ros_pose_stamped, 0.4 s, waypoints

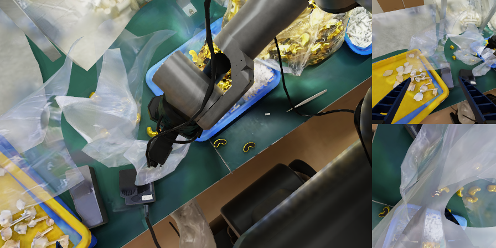R 309 68 64, 10 16 -98, 90 41 16, 27. L 240 415 241, 76 -31 -57, -37 -93 2, 102. Camera 154 144 895, 16 -13 -98, -62 -79 0
right_pose: {position: {x: 0.3092, y: 0.0683, z: 0.0637}, orientation: {x: 0.535, y: 0.840, z: 0.095, w: 0.002}}
right_gripper: {position: 0.0271}
left_pose: {position: {x: 0.2405, y: 0.4150, z: 0.2414}, orientation: {x: 0.872, y: -0.161, z: 0.453, w: 0.095}}
left_gripper: {position: 0.1022}

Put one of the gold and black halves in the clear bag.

right_pose: {position: {x: 0.1861, y: -0.0353, z: 0.0479}, orientation: {x: 0.704, y: 0.710, z: 0.010, w: -0.003}}
right_gripper: {position: 0.0269}
